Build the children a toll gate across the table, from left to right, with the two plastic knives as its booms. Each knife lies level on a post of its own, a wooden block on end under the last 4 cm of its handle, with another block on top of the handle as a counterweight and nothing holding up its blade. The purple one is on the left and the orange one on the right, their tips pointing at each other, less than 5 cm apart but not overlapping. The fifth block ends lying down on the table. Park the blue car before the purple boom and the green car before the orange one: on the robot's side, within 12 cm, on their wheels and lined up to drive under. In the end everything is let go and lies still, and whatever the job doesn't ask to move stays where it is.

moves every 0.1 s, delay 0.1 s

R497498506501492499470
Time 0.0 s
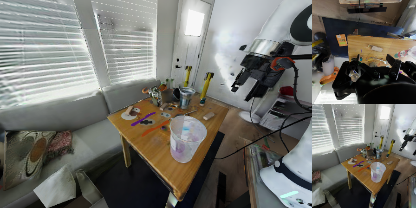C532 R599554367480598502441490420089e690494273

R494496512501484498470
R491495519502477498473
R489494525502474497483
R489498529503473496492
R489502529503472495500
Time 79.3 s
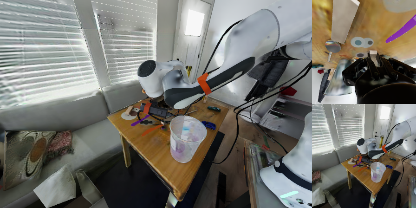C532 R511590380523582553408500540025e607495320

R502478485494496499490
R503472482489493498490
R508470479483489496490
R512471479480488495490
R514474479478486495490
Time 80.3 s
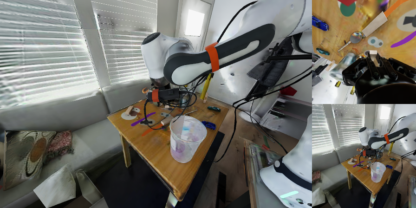C532 R517578369525593527403523511025e613491319

R515482477476486496490
R515483477476486496490
R515484477477486496490
R514485476477486496490
R513487476476486496490
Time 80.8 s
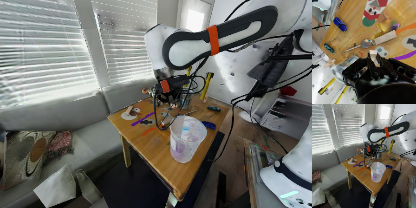C532 R524574362531595505406531485025e614491321

R512488476476486496490
R511491477476486496490
R511493478476487496490
R510494478475487496490
R510494478475487496490
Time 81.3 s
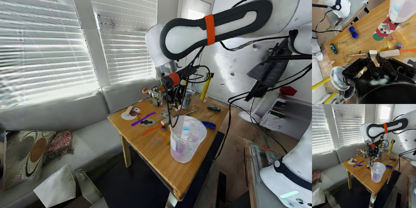C532 R531571354541590486414532459025e613492323

R510495478475487496490
R510495478476487496490
R509496478476487496490
R509496478476487496490
R509497479476488496490
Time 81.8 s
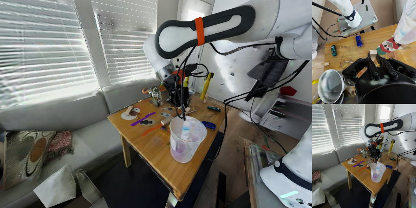C532 R538571347553579470427525436025e609496327

R510498479476488496490
R509499480477489496490
R507500482479490497490
R505499484482492498490
R501501488486495499490
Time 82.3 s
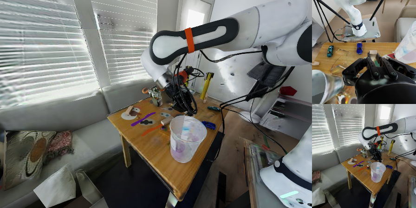C532 R544572340565565461441511420025e605501331

R499502492490497500490
R497503494492498500490
R497503494492499500490
R497504495493499500490
R496503495494499500490
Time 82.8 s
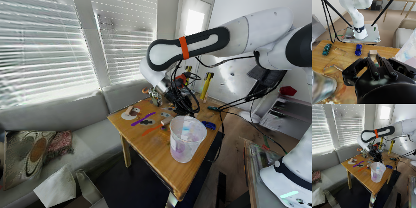C532 R545574338570559459447504415025e603504333

R495500496496500501490
R495498496497501501490
R495496497
R495495497
R495495497
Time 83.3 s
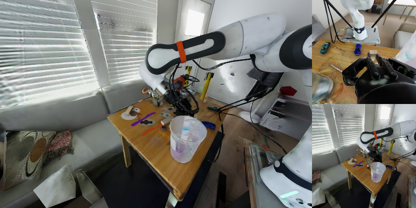C532 R545576338571556458448501414025e601506335

R496496497
R497497497
R499499498
hold
hold
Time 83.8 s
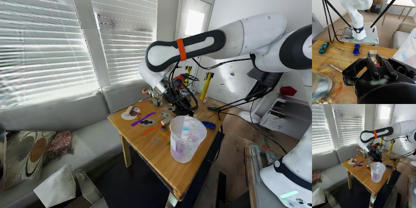C532 R544575337570557456447499415025e601506335

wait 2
R501504500501500501490
R501507501
R501507501500500502490
R501510501
R501512501
R501511501
R501509500
R501507501
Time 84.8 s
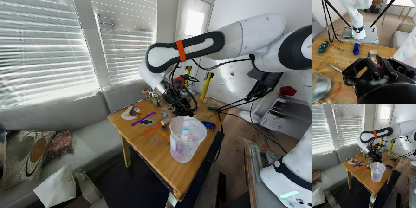C532 R544576337570557456447499415025e601507335

R501506501
R501506501
R501506501
R502504501
R503502501
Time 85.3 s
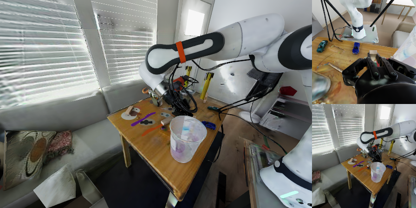C532 R544577337569557456447498415025e601507335

R503501500
R503501500
R502501500
R502501500
hold
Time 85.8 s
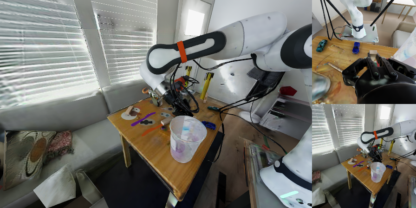C532 R544577337568558456447498415025e602506335

hold
hold
hold
hold
R500500501500500500520
R500500501500500500520
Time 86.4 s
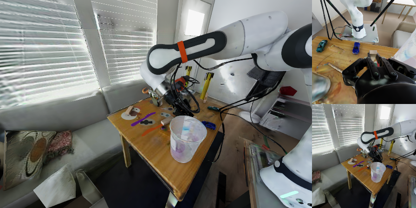C532 R545577337568558456447498415025e602505334

R500500501500500500520
R499499500500500500512
R498497499
R497497499
R497497499
